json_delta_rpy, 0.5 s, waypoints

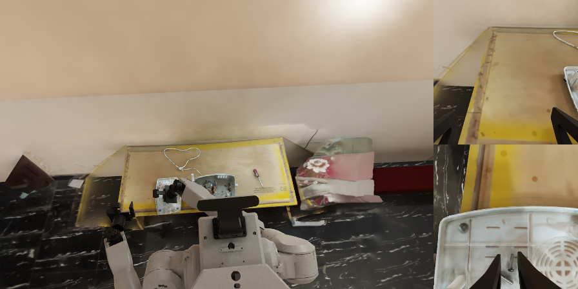R 444 322 55, -2 55 -84, 100 7 3, 16. L 402 528 154, 92 1 -40, 1 -100 -1, 89. Camera -85 38 1514, 51 -3 -86, -9 -100 -2

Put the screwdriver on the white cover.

{"right": {"position": {"x": 45.4, "y": -101.2, "z": 111.3}, "rotation": {"roll": -9.4, "pitch": -9.8, "yaw": 21.9}, "grip": 0.19}, "left": {"position": {"x": 0.1, "y": -0.2, "z": 0.0}}}
